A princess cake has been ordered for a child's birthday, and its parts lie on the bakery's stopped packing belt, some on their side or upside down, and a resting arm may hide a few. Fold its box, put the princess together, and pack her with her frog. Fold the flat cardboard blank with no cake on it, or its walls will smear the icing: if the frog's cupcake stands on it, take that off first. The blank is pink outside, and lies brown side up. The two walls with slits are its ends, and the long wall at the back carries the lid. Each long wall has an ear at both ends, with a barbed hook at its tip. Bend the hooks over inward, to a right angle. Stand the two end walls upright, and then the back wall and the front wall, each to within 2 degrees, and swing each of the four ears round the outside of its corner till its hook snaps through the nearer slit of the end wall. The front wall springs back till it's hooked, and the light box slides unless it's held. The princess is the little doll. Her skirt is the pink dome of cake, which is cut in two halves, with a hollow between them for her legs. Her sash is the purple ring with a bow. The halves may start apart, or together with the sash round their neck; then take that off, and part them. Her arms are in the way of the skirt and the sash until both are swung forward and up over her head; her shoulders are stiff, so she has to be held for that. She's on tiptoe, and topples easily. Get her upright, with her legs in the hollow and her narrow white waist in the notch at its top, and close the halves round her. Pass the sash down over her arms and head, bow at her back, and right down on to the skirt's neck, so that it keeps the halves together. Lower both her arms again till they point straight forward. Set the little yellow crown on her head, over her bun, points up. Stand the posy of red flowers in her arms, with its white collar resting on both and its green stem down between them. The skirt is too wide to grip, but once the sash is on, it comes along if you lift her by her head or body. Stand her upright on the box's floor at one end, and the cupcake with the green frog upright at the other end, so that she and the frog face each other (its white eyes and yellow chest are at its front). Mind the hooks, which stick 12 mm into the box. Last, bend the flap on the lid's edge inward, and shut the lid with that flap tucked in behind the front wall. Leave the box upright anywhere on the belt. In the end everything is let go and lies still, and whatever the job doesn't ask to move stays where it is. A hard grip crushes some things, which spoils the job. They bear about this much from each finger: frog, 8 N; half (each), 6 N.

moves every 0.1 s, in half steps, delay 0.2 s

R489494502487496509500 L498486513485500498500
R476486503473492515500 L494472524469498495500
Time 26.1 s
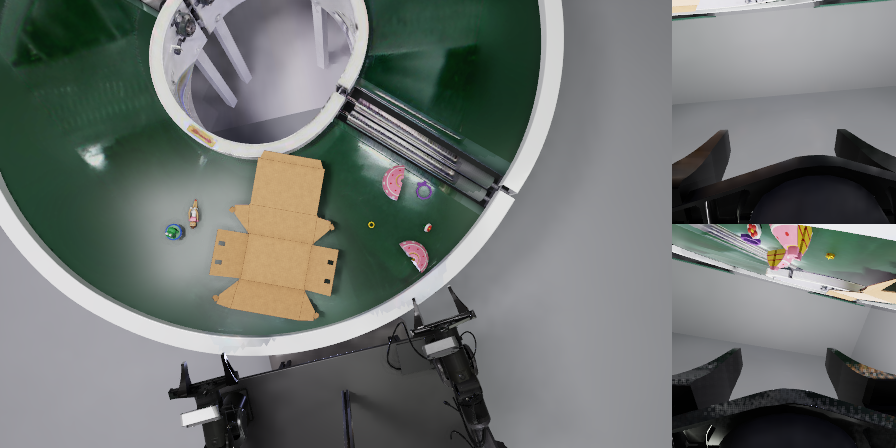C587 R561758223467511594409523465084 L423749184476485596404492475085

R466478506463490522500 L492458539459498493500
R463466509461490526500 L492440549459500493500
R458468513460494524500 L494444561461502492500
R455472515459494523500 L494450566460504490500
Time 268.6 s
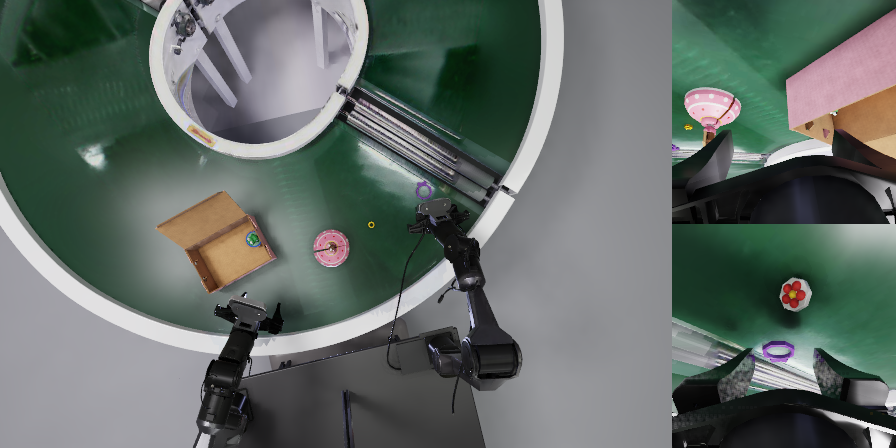C587 R566788278487586550403499476059 L456760217513576563403496526080

R501500504
hold
hold
hold
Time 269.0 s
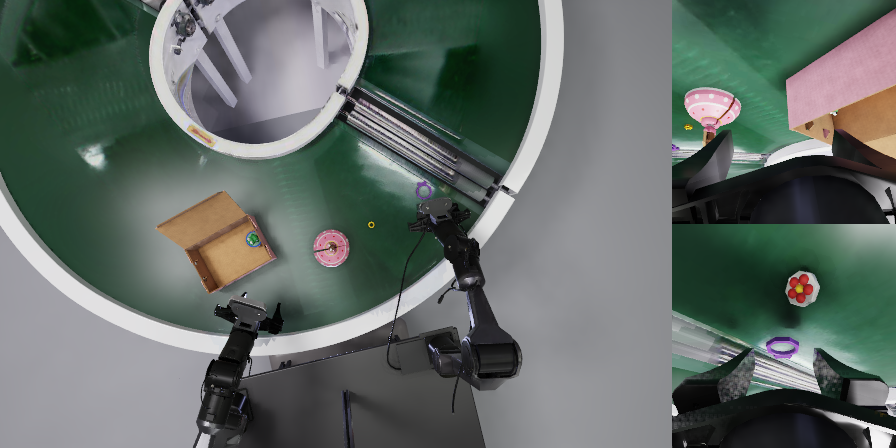C587 R567787280488584552403501476059 L456760217513576563403496526080

hold
R495500518500506500500
R491500535500512500500
R487496552501518502500
R485492558503518500500
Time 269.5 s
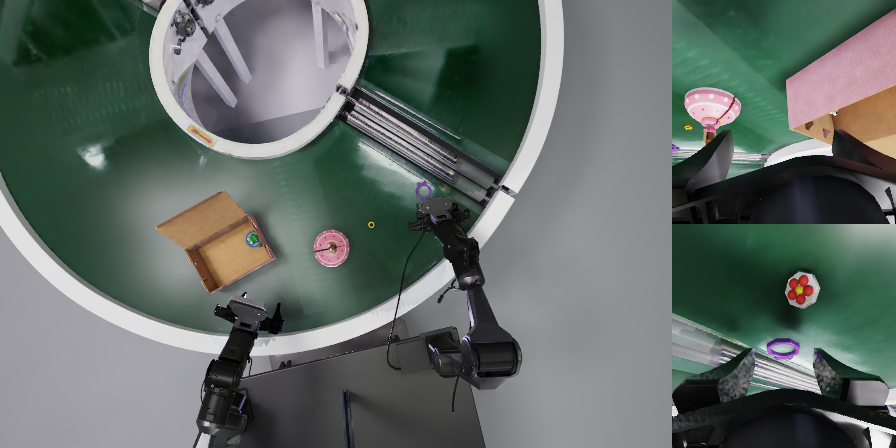C587 R567788280489585552402500479059 L456760217513576563403496526080

R485492558503520500500
R488492553502518499500
R492492536502512499500
R497500521502506499500
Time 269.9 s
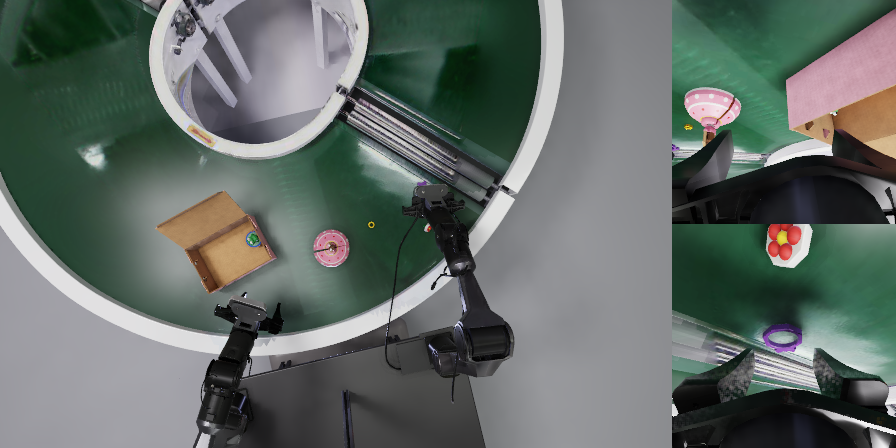C587 R564789289494585553401500490059 L456760217513576563403496526080

R498506510
R498508507
R497504508
R497500508506498498500
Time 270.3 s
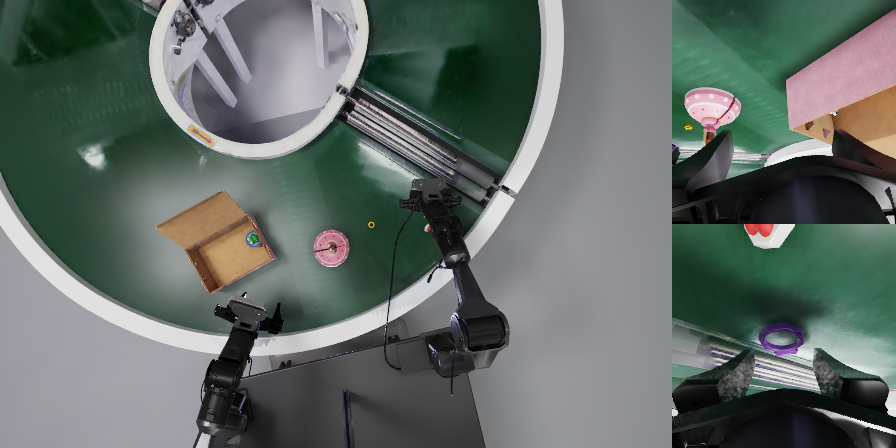C587 R564792292497586551400499495059 L456760217513576563403496526080

R497502505506498498500
R497504505505498496500
R495504504503496497500
R495500504503496497500
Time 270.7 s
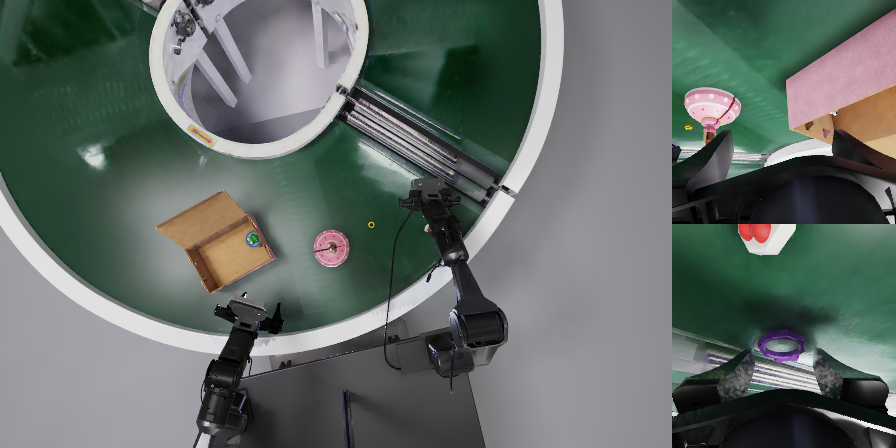C587 R564795292497585552400499495059 L456760217513576563403496526080

R497498503
hold
hold
hold
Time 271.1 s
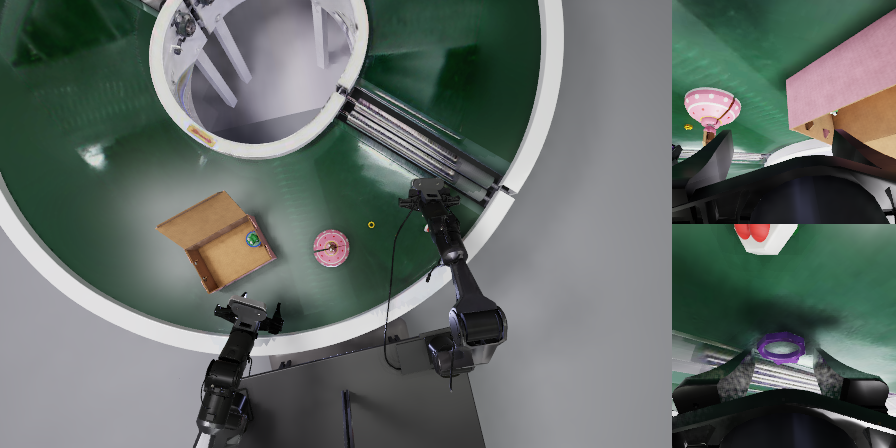C587 R564795293497585553400500495059 L456760217513576563403496526080

hold
R497498500502498499495
R497498500502498499495
R499498498502498499492
R500498500502500499492
R502498499500500500492
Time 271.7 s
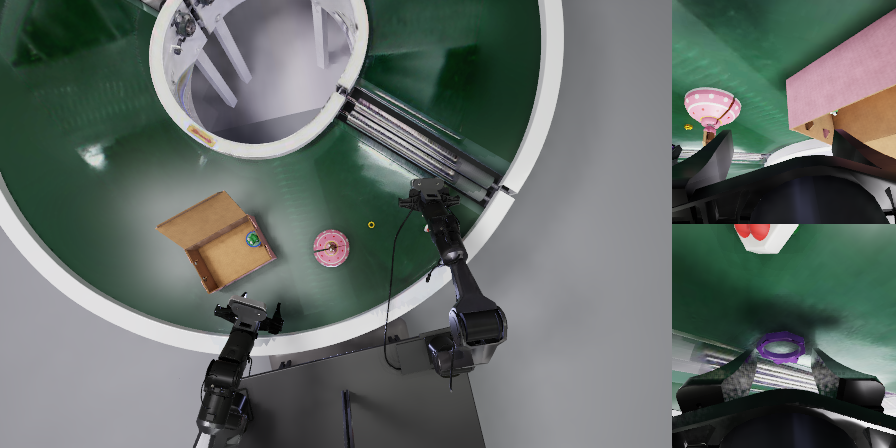C587 R564795293497585553400500494053 L456760217513576563403496526080

R504500499500500500492
R504500499500500500492
R504500499500500500492
R504500499500502500495
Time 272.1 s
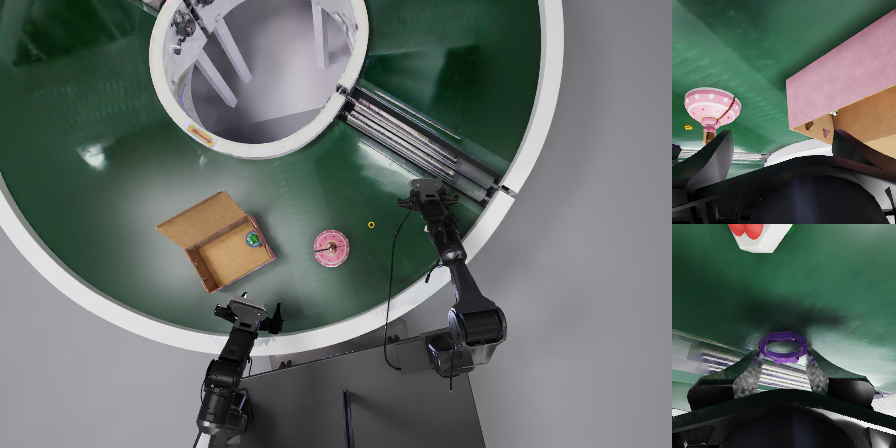C587 R563795293497584554400501493043 L456760217513576563403496526080

R504500499498502501495
R503500497498502501506
hold
hold
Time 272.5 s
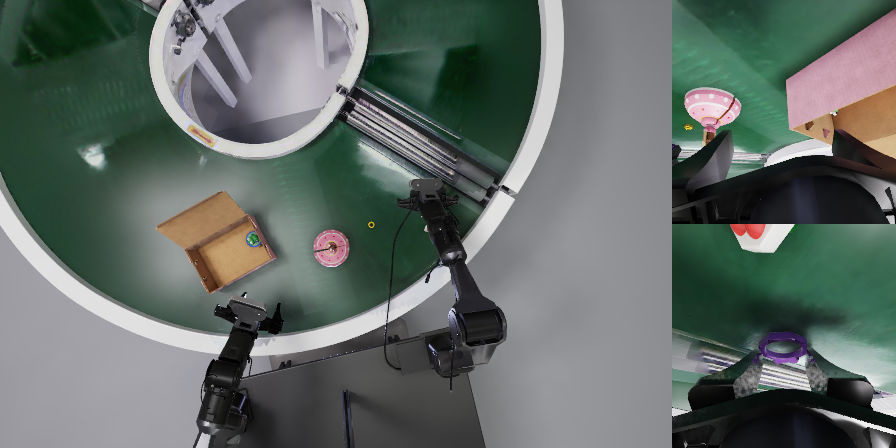C587 R563795293497584554400501493043 L456760217513576563403496526080

hold
R502500499500500500514
R502500499500500500514
R499500498499500498508
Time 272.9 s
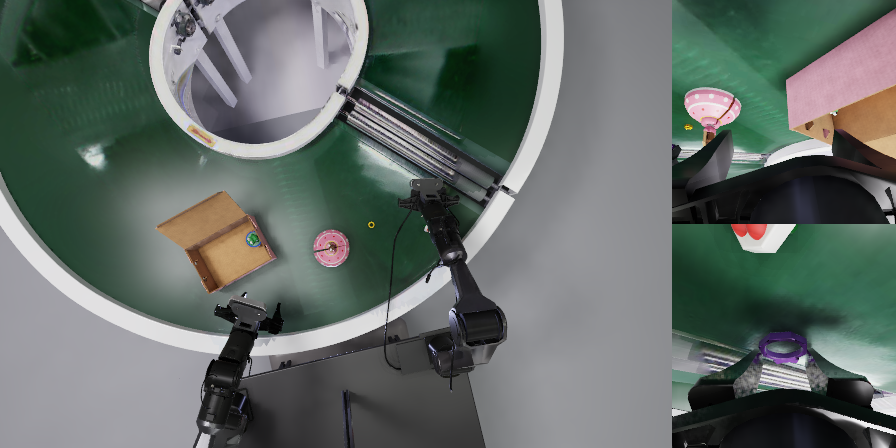C587 R564795293497584554400500494045 L456760217513576563403496526080

R494500500
R494500500
R494500500
R497500500500494500500
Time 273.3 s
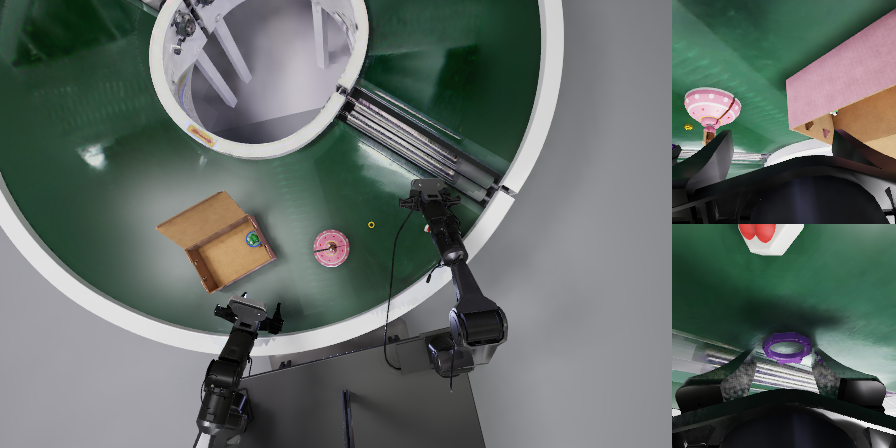C587 R564795293497584554400500495056 L456760217513576563403496526080

R499500498500490500500
R500500497500486497500
R502500496500486500500
R505500496500486500500
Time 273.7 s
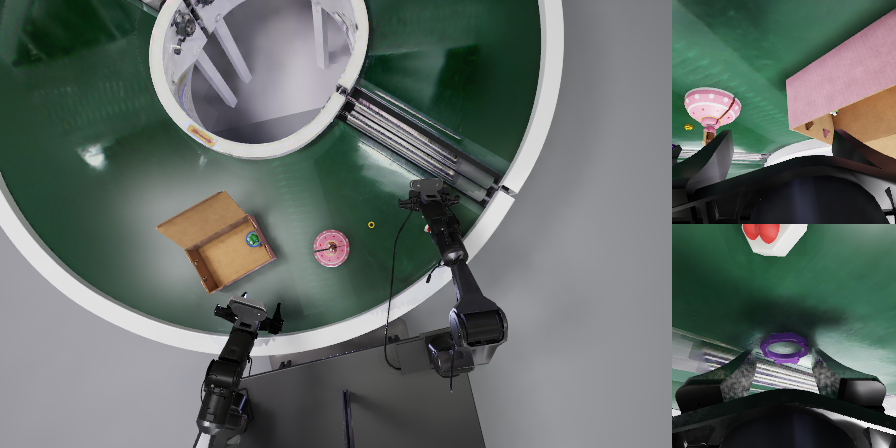C587 R563795293496584553400501490056 L456760217513576563403496526080

R506500495500488500500
R506500495500488500500
R506502495500488500500
R507502496500492503500
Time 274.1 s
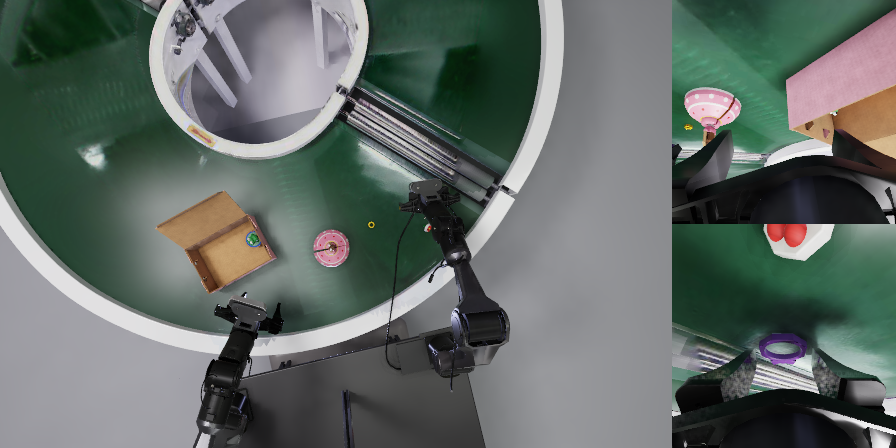C587 R563795292491585553402502481056 L456760217513576563403496526080

R507502496
R506502498
R507500499
R507500499
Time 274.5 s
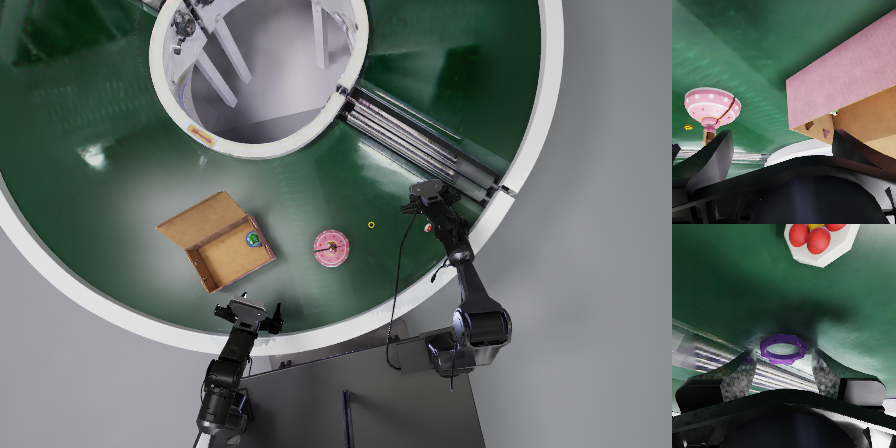C587 R563795292488584552403502475056 L456760217513576563403496526080

R506500498
R504500499
hold
hold
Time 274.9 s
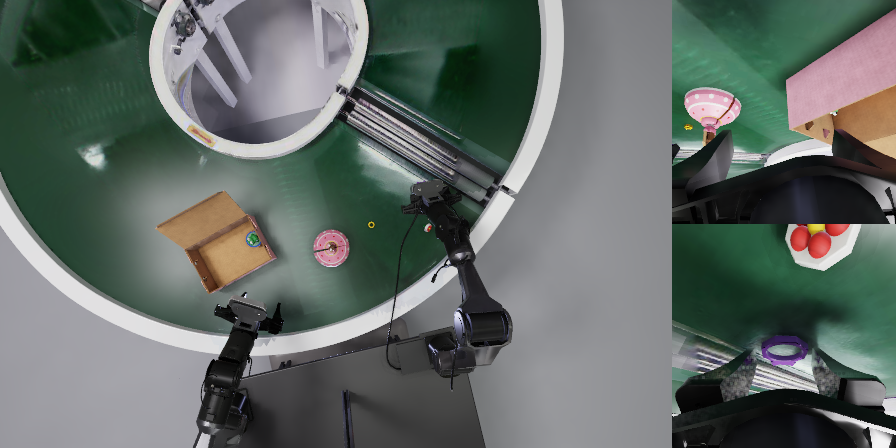C587 R563795292488585552403501476056 L456760217513576563403496526080

hold
R501500502502502499495
R501500502502502499495
R501500502500502500492
R500500503502500499492
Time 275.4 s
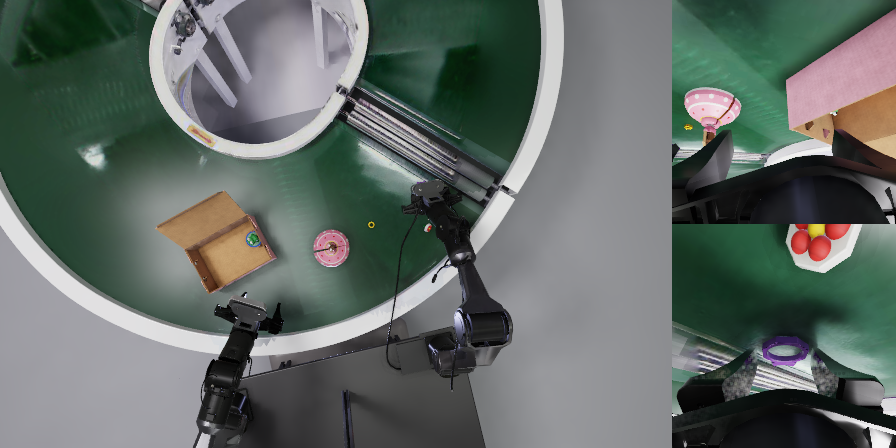C587 R564795291488585552403500477053 L456760217513576563403496526080

R500500503502500499492
R500500503502500499492
R500500503502500499492
R498500501500498500492
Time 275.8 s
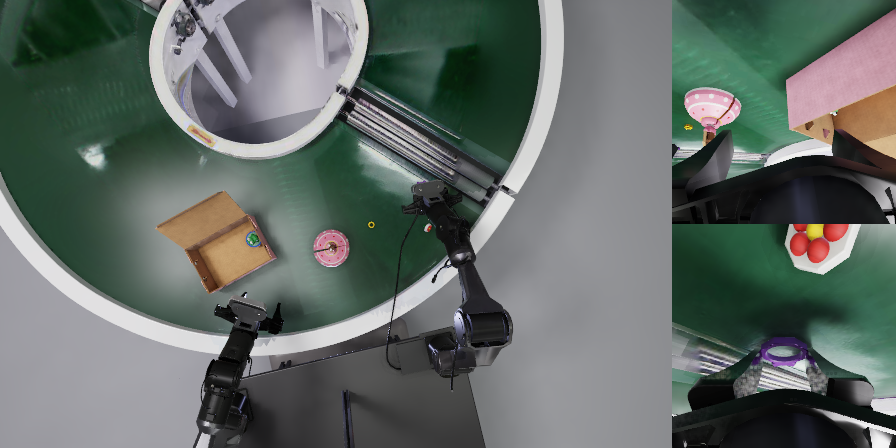C587 R564795291488585552403500477043 L456760217513576563403496526080

R498500501500498500495
R498500501500500500506
hold
hold
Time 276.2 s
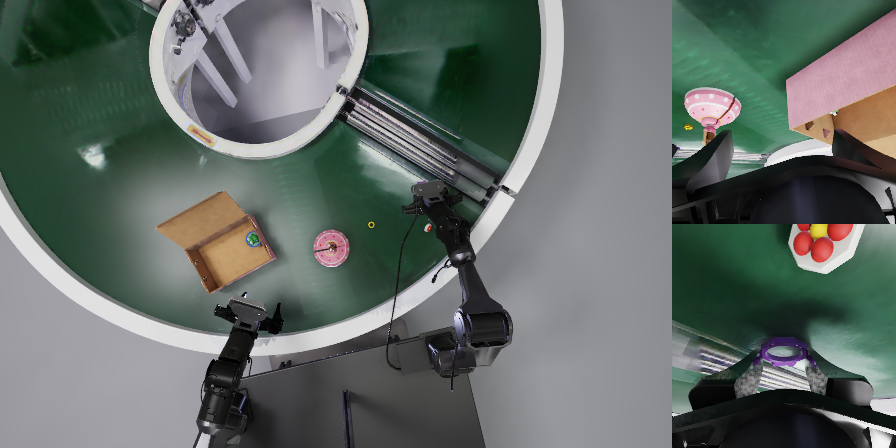C587 R564795291488585552403501477042 L456760217513576563403496526080

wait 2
R497476500500498500500
R497452500
R488416495500480500500
R479384491503466500500
R471370485504454499500
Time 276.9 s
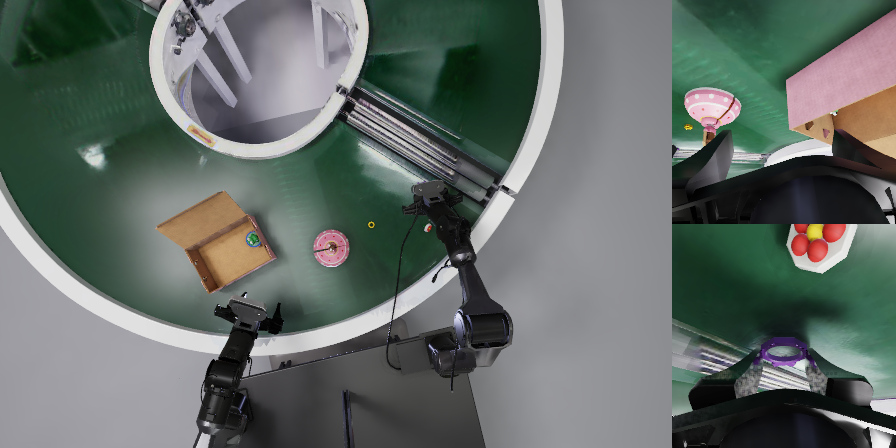C587 R564793291488586550403501476042 L456760217513576563403496526080

R469368479503452500500
R458378470501450502500
R447384464500450503500
R434412454498452504500
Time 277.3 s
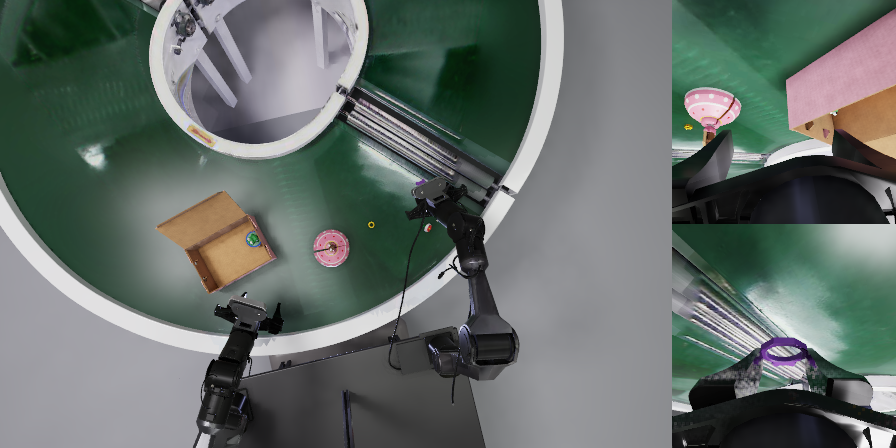C587 R560775289477585547412502453042 L456760217513576563403496526080

R424434449498456504500
R427456452498464504500
R420470451500464506500
R416478449498464507500
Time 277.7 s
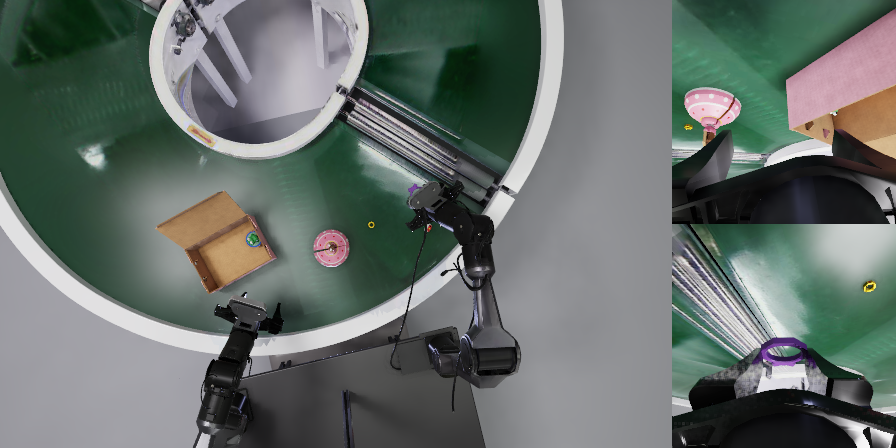C587 R552763284467586540426503433042 L456760217513576563403496526080

R420482451498466507500
R417488445495464507500
R415492442495462507500
R419494443495466507500
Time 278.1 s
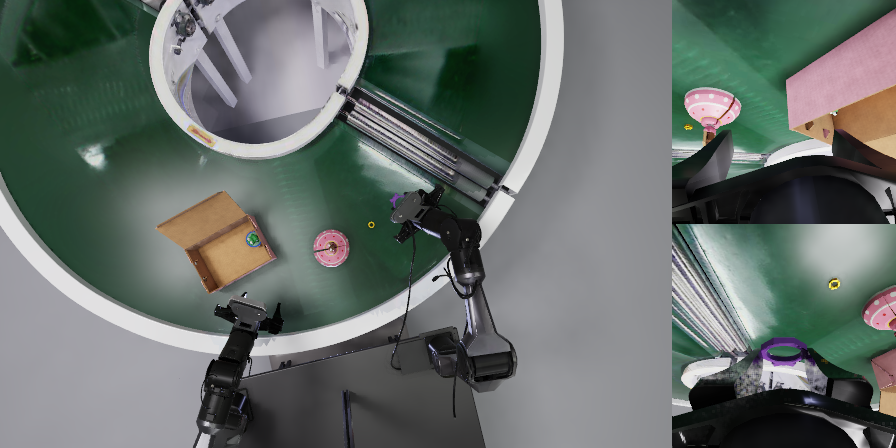C587 R541760278461586534440504420042 L456760217513576563403496526080

R418492442495464507500
R415492439494464508500
R421492439492466507500
R418492439492464507500
